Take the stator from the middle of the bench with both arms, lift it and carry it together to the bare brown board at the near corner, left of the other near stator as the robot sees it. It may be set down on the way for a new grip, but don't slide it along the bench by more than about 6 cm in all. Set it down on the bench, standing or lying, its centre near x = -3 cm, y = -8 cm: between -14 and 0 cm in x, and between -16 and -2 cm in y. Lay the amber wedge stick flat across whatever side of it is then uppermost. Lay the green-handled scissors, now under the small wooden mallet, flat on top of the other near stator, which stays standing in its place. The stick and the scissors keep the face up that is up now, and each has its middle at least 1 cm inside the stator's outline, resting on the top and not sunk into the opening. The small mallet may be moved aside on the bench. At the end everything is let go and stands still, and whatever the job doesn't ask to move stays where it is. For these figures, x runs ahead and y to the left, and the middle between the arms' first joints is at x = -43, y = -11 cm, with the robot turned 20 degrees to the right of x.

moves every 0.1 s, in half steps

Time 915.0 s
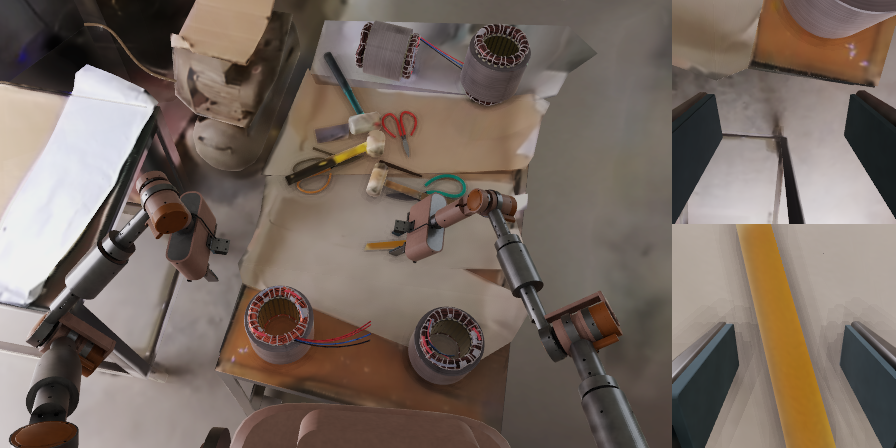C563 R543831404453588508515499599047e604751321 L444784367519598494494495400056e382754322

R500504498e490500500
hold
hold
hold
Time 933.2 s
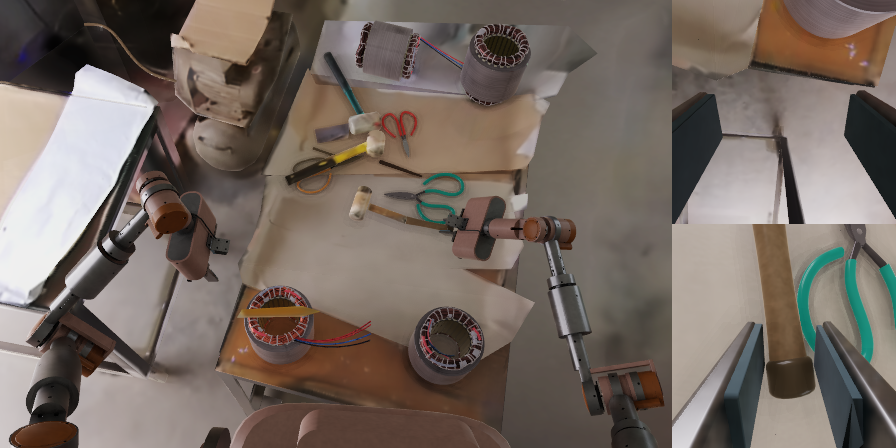C563 R573822411459581542533470590023e625770300 L444784367519598494494495400056e382754322

R475516470
R475518470
R481516473
R487512480
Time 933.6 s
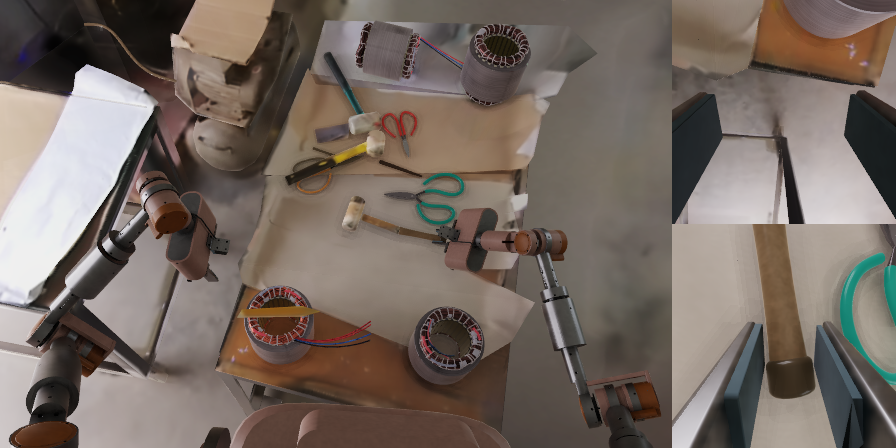C563 R569825405459581542533470590023e625773296 L444784367519598494494495400056e382754322

R490512487
R493512493
R493512493
R493512495
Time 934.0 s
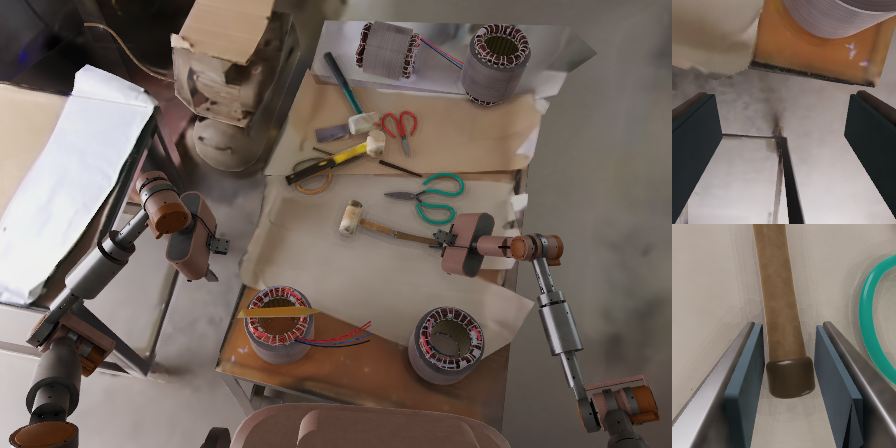C563 R568828404459581542533470590023e624774294 L444784367519598494494495400056e382754322

R495512495
R495512493
R497510494
R497506496
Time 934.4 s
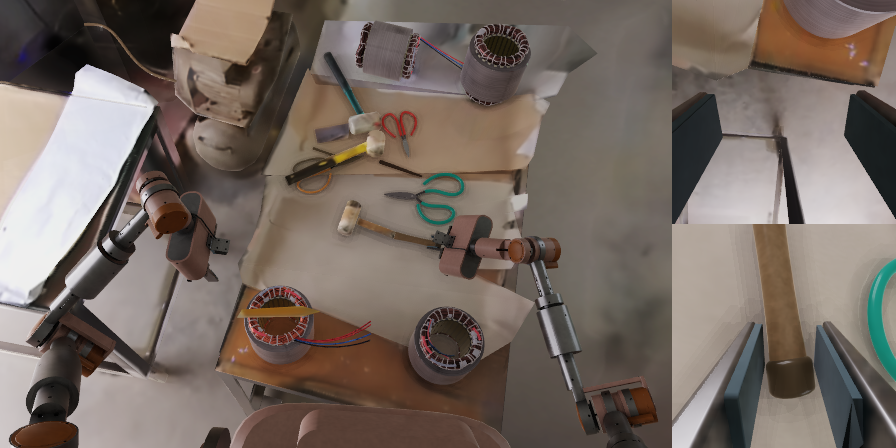C563 R567828403459580543534470589023e624775294 L444784367519598494494495400056e382754322

hold
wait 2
R500502500500498500518
R500500500500498500518
R500500500500500500511
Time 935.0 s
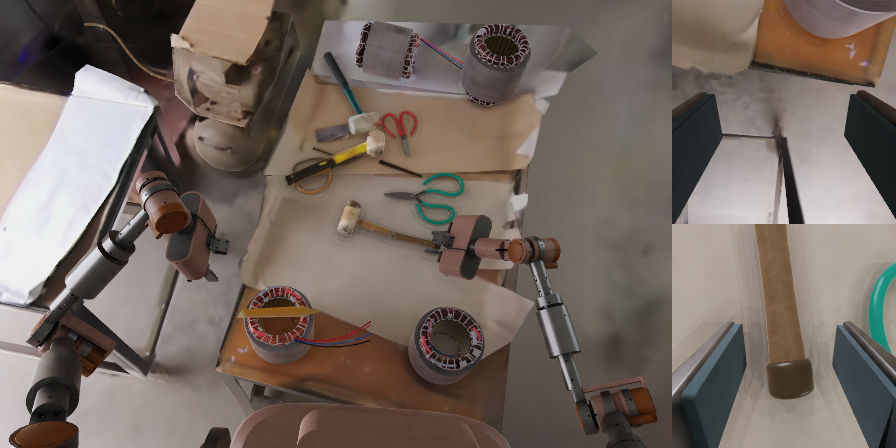C563 R566828403458580543533469589040e624775294 L444784367519598494494495400056e382754322

hold
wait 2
R499476504498502502500
R499454508498506502500
R497452519495518507500
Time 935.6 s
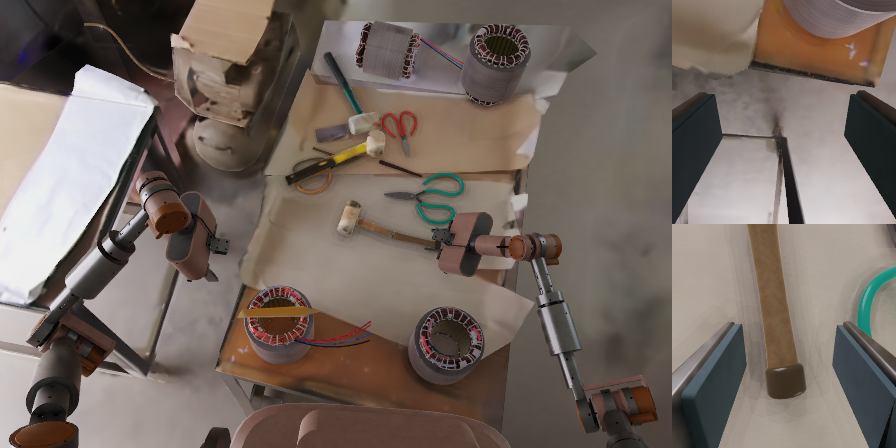C563 R566824404458580543538472588040e623774295 L444784367519598494494495400056e382754322

R494456527494526511500
R493472532492530513500
R494480537492530513500
R491494542492530513500
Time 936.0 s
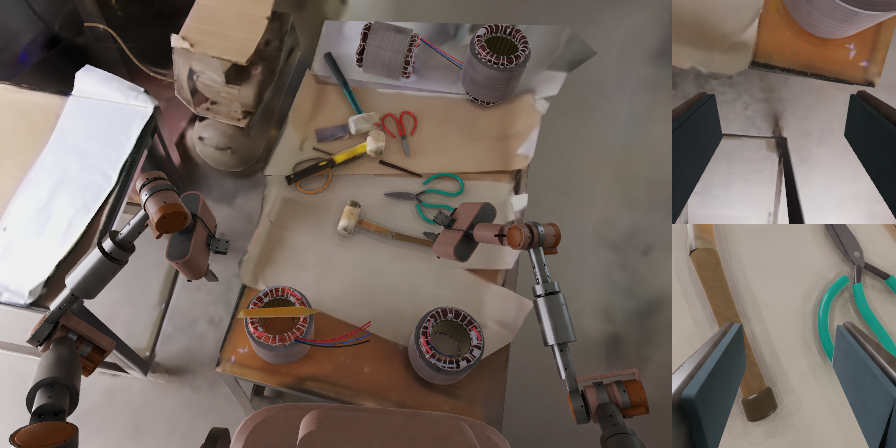C563 R565819410460579547558482579040e619772298 L444784367519598494494495400056e382754322

R491504542492530513500
R494504523495518509500
R495506521495516507500
R496510525495520509500
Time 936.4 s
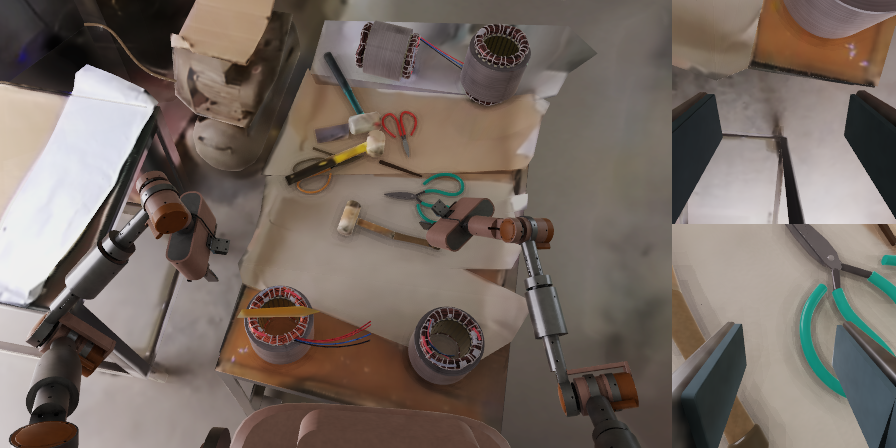C563 R564820416462578549571490569040e615771301 L444784367519598494494495400056e382754322

R494510523495518507500
R496506513497510505500
R496502513497508505500
R498500514497510505500
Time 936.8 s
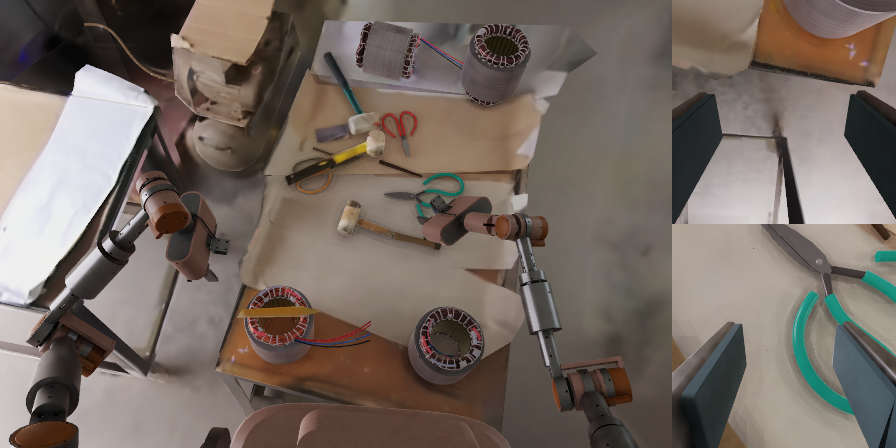C563 R563821420464578550577495563040e612769303 L444784367519598494494495400056e382754322

R498498514499510504500
R496500515499510504500
R496500515497510505500
R496498513497510505500
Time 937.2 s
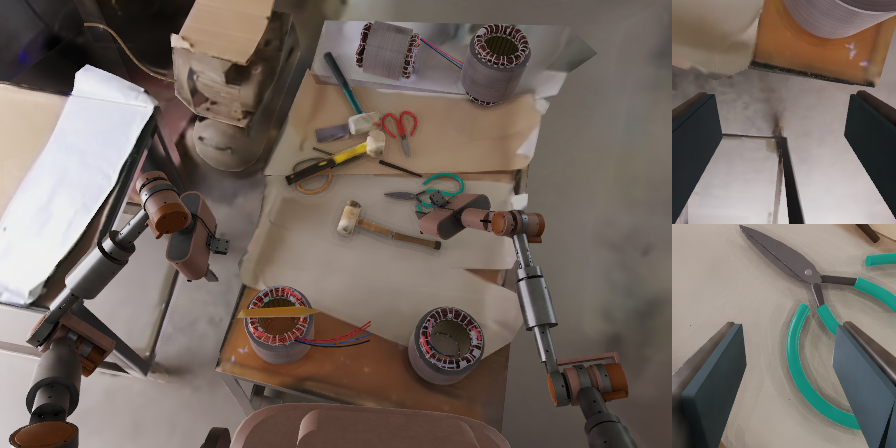C563 R562821422465578552582499557040e610768304 L444784367519598494494495400056e382754322

R499500508498506502500
hold
hold
hold
hold
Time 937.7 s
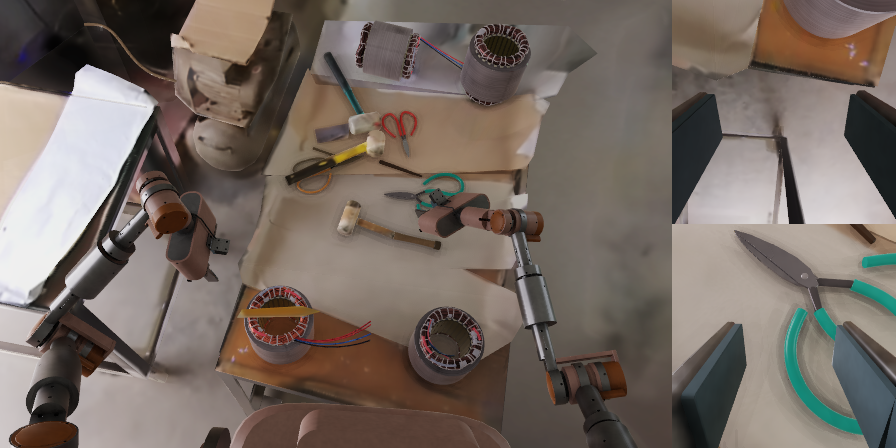C563 R562821423465578552583500556040e609768305 L444784367519598494494495400056e382754322

R497516507500500500491
R494530513500498500491
R492534511500498498495
R495522507
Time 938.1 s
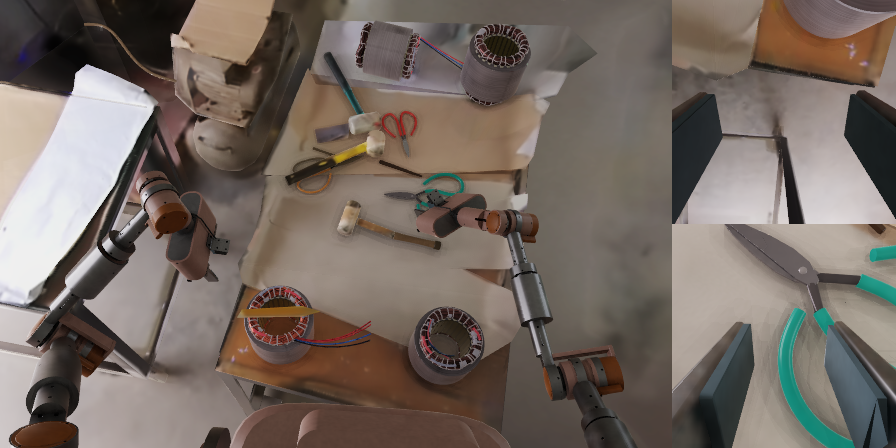C563 R562826425466578552583499556032e608766307 L444784367519598494494495400056e382754322

R497516505
R498518502
R500518500
R500516500
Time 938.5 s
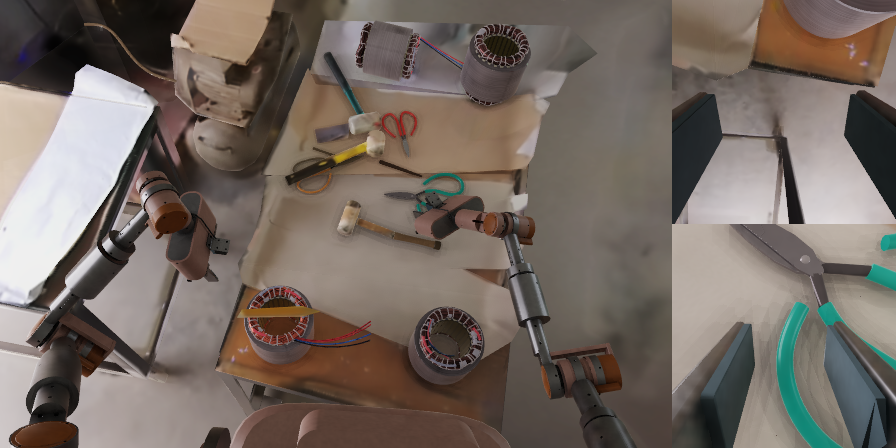C563 R561829426466578552583499556032e607766307 L444784367519598494494495400056e382754322

R500514502
R498514502
R498514500
R500508500
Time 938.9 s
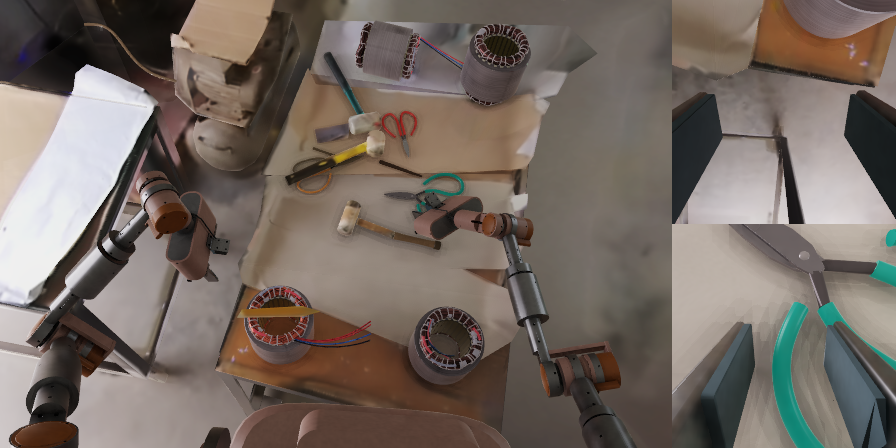C563 R561831427466578552583499556032e606765308 L444784367519598494494495400056e382754322

R500504500
hold
hold
hold
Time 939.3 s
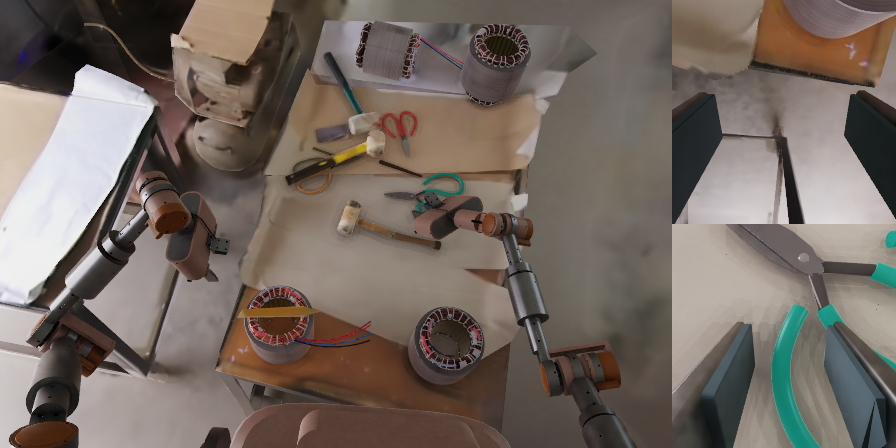C563 R561831427466578552583499556032e606765308 L444784367519598494494495400056e382754322

R500502498500500500469
R500500498500500500469
R500500500500500500488
R500500500500500500493
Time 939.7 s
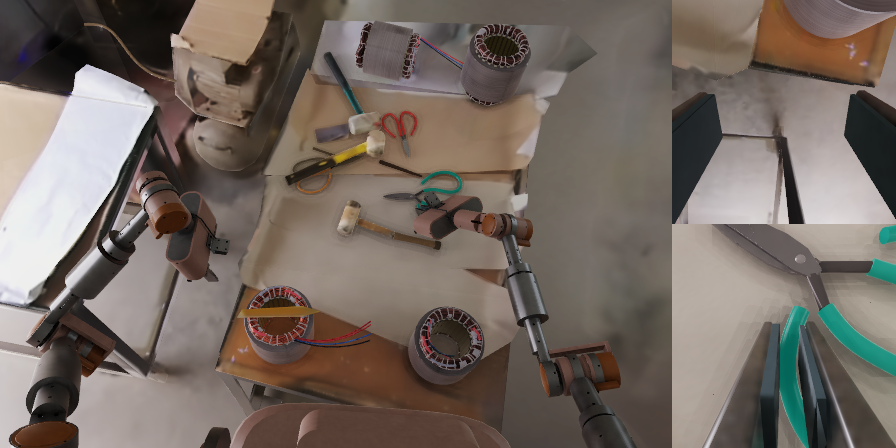C563 R561831427466578553583499556008e606765308 L444784367519598494494495400056e382754322

R500500500500500500493
R500500500500500500494
R503476495
R507450491
R507436491
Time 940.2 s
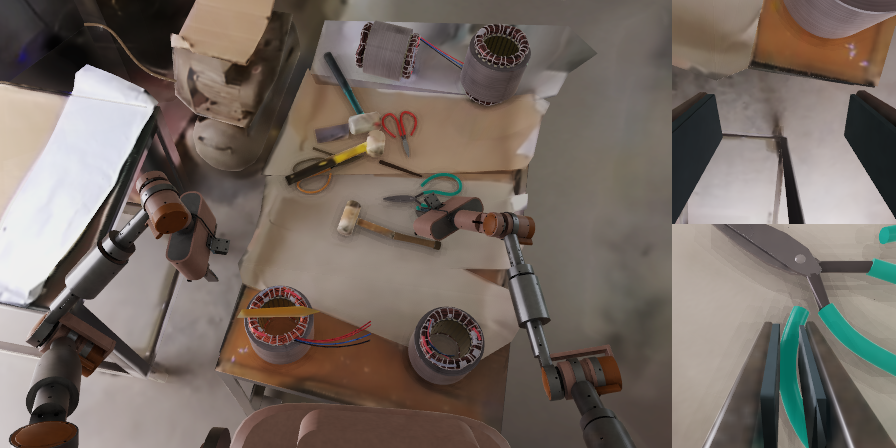C563 R561827424465579551583500556008e607766307 L444784367519598494494495400056e382754322

R509436492
R506460497
R502486500
hold
